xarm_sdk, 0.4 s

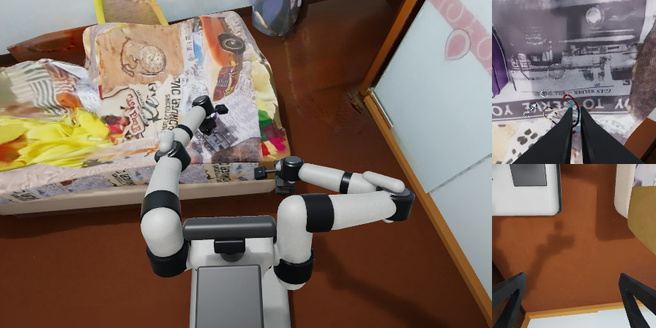R 294 -180 118, -4 0 -100, 100 -2 -4, 89. L 563 113 69, -7 -12 -99, -85 -51 12, 7. Camera -156 -25 1171, 45 -2 -89, -3 -100 0
right.set_servo_cartesian([294.0, -180.2, 117.8, -177.9, -0.1, 89.1])
right.set_gripper_position(841)
left.set_servo_cartesian([563.4, 113.1, 68.6, 173.0, -3.5, -58.7])
left.set_gripper_position(70)

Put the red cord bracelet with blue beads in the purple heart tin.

right.set_gripper_position(847)
left.set_servo_cartesian([562.7, 115.8, 69.6, 172.8, -3.0, -58.4])
left.set_gripper_position(11)
